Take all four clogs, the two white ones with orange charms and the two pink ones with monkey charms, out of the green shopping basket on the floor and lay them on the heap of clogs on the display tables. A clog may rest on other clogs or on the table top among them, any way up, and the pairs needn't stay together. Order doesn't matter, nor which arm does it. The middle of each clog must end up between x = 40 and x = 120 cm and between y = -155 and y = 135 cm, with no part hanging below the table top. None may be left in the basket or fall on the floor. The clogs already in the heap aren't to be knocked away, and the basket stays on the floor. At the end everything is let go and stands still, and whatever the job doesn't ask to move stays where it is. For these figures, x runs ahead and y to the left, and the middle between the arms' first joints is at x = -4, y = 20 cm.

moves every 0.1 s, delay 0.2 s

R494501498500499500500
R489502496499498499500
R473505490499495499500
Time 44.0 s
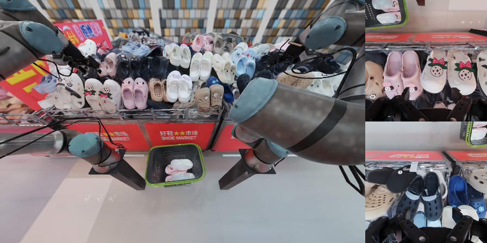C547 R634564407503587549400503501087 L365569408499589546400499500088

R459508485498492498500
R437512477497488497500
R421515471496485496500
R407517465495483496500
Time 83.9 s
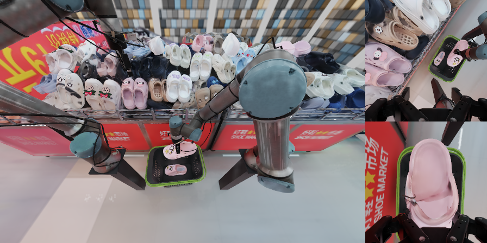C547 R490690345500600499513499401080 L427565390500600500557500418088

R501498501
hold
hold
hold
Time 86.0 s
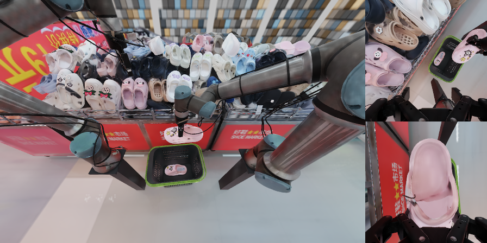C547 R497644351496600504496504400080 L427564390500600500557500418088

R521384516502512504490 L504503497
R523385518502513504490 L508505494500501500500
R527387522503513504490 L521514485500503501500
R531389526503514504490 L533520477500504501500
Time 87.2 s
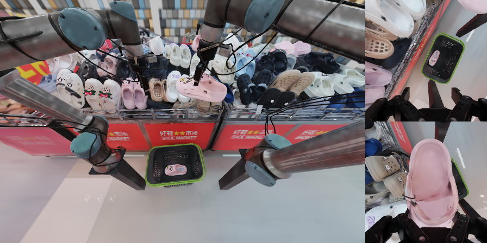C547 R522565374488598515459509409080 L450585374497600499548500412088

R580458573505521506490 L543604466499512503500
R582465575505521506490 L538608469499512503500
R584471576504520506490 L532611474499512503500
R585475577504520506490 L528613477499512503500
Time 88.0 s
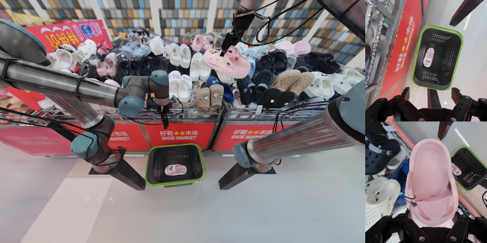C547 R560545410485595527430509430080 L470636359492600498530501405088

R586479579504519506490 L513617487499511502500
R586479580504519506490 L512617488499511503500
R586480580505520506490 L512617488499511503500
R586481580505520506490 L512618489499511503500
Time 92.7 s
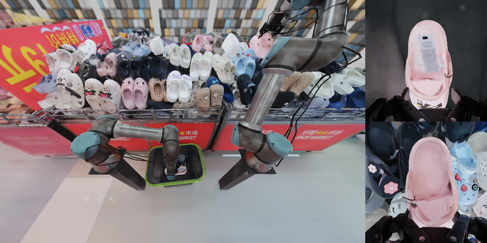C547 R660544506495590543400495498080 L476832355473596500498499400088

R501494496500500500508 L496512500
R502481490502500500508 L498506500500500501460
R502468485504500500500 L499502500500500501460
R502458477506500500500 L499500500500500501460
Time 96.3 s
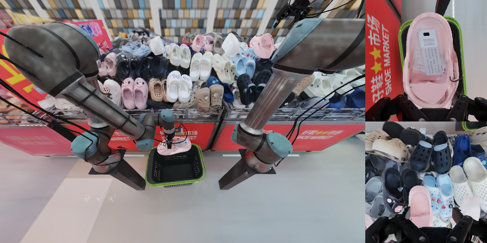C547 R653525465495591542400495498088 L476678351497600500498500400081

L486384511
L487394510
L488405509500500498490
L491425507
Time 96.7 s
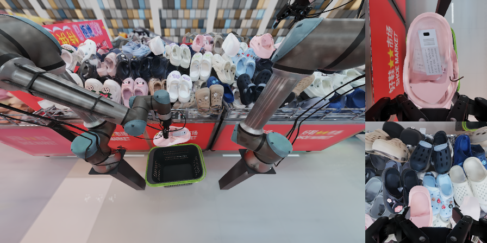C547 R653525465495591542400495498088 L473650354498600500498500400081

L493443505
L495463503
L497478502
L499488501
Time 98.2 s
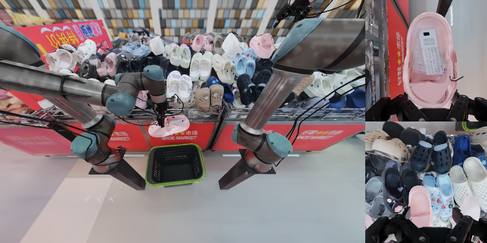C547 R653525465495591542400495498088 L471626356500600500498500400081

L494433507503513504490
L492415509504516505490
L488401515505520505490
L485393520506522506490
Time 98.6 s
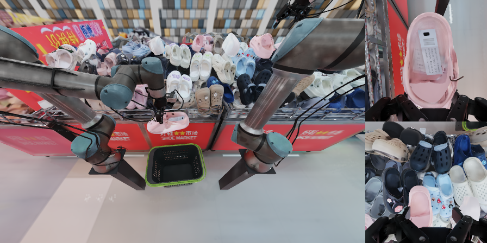C547 R653525465495591542400495498088 L470616357499600502492502400081

L481391530506524506490
L478391537507525507490
L474396548507526507490
L471401556507527507490
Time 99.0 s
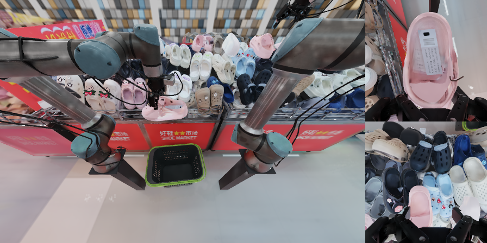C547 R653525465495591542400495498088 L467592362495600507474505404081

L467409567508529508490
L465416575508530508490
L462426584508530508490
L460434590508530508490
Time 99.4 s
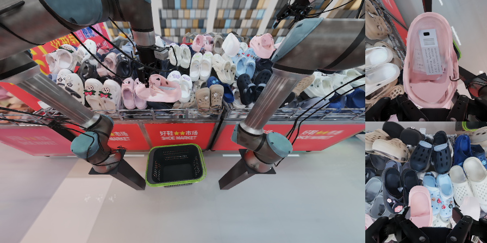C547 R653525465495591542400495498088 L461567375492599514453509412081

L458445596508529508490
L457453601507528508490
L456461604507527508490
L456465606507527508490
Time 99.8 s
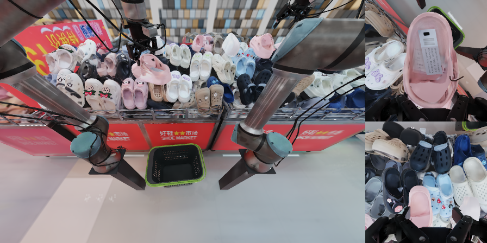C547 R653525465495591542400495498088 L452551396491597523432511428081

L456469608507526508490
L456471608507526508490
L455474609508527508490
L455477610508528508490
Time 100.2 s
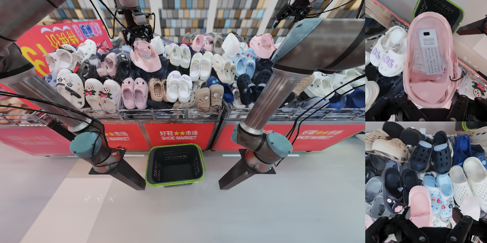C547 R653525465495591542400495498088 L442542422491595531417510446081

L456481608507526507490
L456484606507524507490
L458488602505520506490
L459492600505517505490
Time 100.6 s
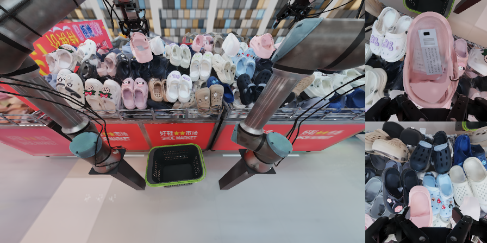C547 R653525465495591542400495498088 L432536448493592539406507466081

L460497598504515504490
L461501597504514504490
L461505596504514503490
L461508596503513503490
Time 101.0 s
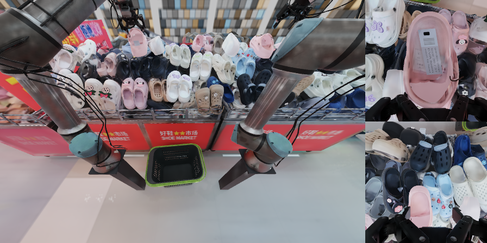C547 R653525465495591542400495498088 L422534472495590543402504482081

L465510587503512503490
L468513579503511503490
L476517561501508502490
L482520547499506502490
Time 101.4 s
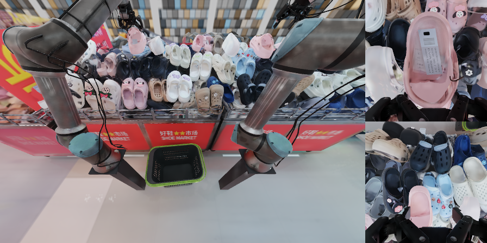C547 R653525465495591542400495498088 L413535495498589546400502493081

L489524533497504501490
L493527523495502501490
L496528516494501500490
L498527511494500500490
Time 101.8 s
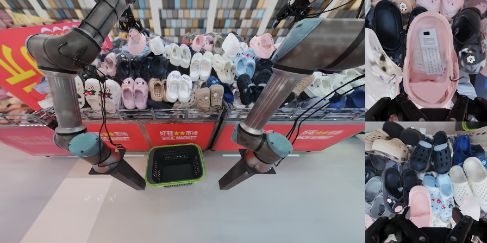C547 R653525465495591542400495498088 L408539507500589546400500498081

L499520507496500500490
L500514505
L500508503498500500514
L500505502499500500507
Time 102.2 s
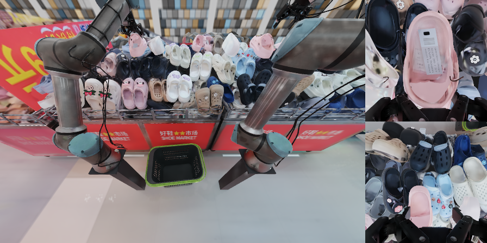C547 R653525465495591542400495498088 L407545510500591542400500499081

L500498498500500500507
L500492496501500500507
L500479490503500500506
L500466484505500501500
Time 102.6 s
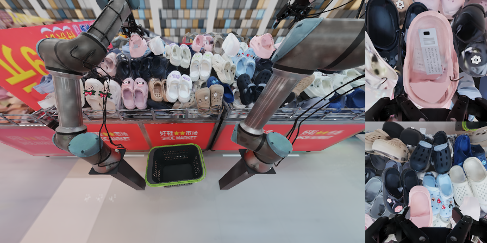C547 R653525465495591542400495498088 L407546511500591542400500499085

L501459476505500501500
L501455470506500501500
L502460453503500500500
L503466438500500500500
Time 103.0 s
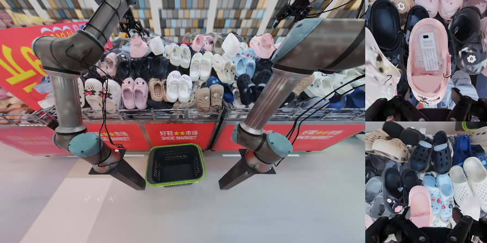C547 R653525465495591542400495498088 L407540508500589545400500499087

L504473420
L505477407496500500500
L505482408496500500500
L504485413495500500500
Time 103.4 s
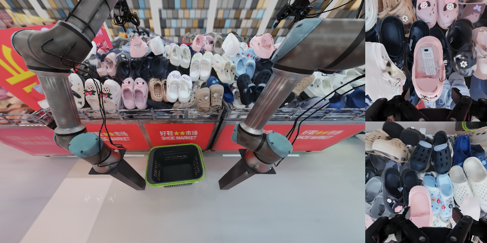C547 R653525465495591542400495498088 L408531494500589546400500499087

L503489431496500500500
L502492447497500500500
L501495466
L501497479
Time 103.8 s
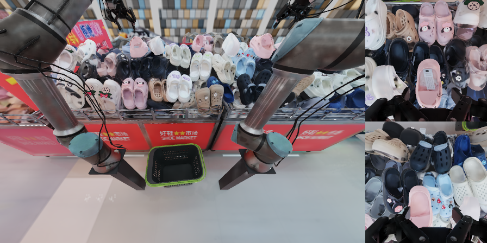C547 R653525465495591542400495498088 L409527474500590543400500499087

L501499489
L500500494
L500500497
hold
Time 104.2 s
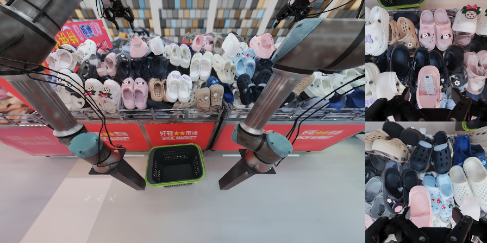C547 R653525465495591542400495498088 L410526467500591542400500499087

hold
hold
hold
hold
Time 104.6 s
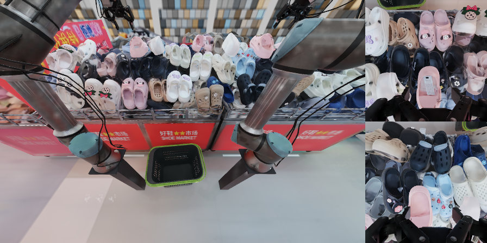C547 R653525465495591542400495498088 L410526467500591542400500499087

hold
hold
hold
hold
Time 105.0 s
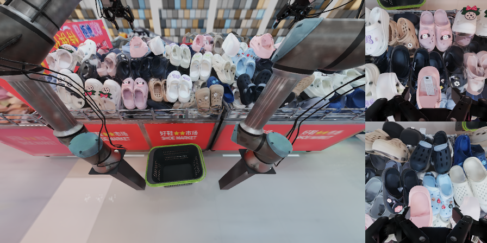C547 R653525465495591542400495498088 L410526467500591542400500499087

hold
hold
hold
hold
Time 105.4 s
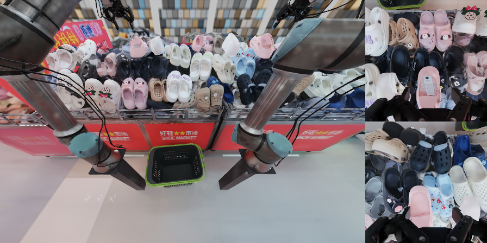C547 R653525465495591542400495498088 L410526467500591542400500499087

hold
hold
hold
hold
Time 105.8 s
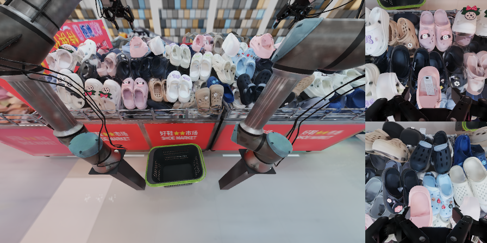C547 R653525465495591542400495498088 L410526467500591542400500499087

done
